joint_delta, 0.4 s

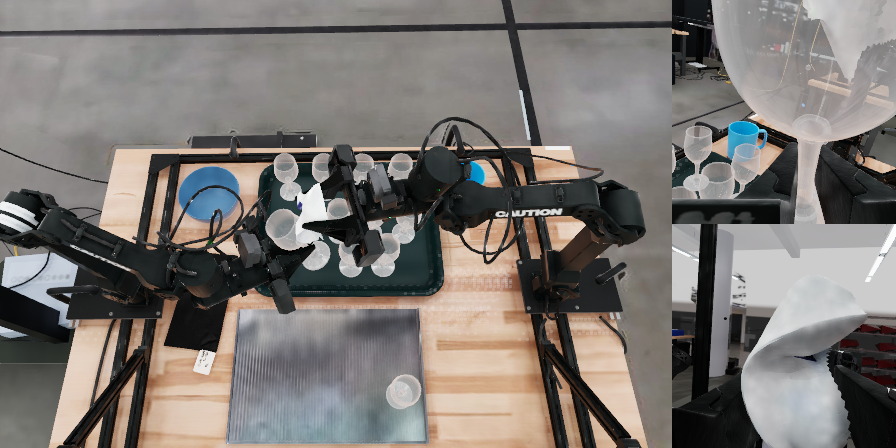R joints -5 94 77 33 -21 2, -10 52 461, -26 93 26, 96 25 7, 39. L joints -17 73 42 30 -43 -13, -4 60 313, 42 -91 -3, -89 -42 19, 8. Camera -302 4 1047, 42 1 -91, -1 -100 -1

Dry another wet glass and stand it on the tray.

R500515527486500499496 L486521495547457497492
